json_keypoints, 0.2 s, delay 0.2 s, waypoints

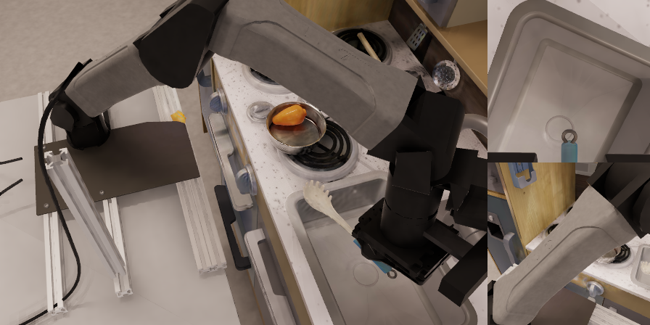R 348 -319 97, 7 -17 -98, -92 -39 0, 11. Camera 101 -533 675, 17 56 -81, 96 -29 0
{"arm": {"points": [338.7, -298.7, 214.6, 361.8, -313.3, 96.7, 333.6, -325.4, 96.7]}}

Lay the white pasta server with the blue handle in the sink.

{"arm": {"points": [343.8, -319.4, 192.3, 363.7, -340.0, 75.4, 345.2, -347.6, 75.3]}}
